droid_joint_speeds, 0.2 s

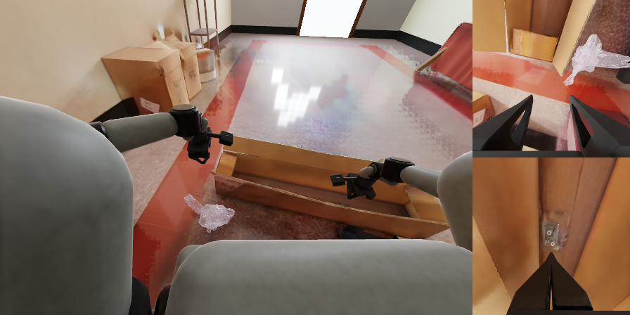R joints -18 69 -34 -93 -15 15 -64, 428 -416 125, -6 2 -100, 98 -18 -6, 0. L joints -51 55 -59 -119 -17 51 -67, 503 178 301, 17 1 -98, -98 0 -17, 63. Torso joints 11. Base. Camera 63 60 732, 70 -1 -71, 0 -100 0

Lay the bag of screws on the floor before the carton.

[0.01, 0.08, 0.00, -0.07, 0.13, 0.22, 0.16, 0.54, 0.00, 0.00, 0.00, 0.00, 0.00, 0.00, 0.00, 0.30, 0.000, 0.000, 0.000, 0.00]
